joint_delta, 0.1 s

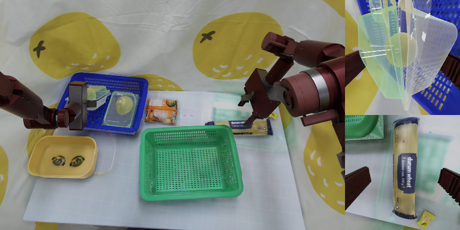R joints 22 108 -100 -61 37 -64 77, 553 -275 121, -16 26 -95, 99 10 -14, 91. L joints 144 -95 -82 -109 -8 28 -87, 580 362 127, 70 19 -69, -71 5 -71, 92. Camera 64 -19 890, 52 3 -86, 6 -100 0

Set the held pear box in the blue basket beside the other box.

R503499502503503496502501 L495501500494501503500500
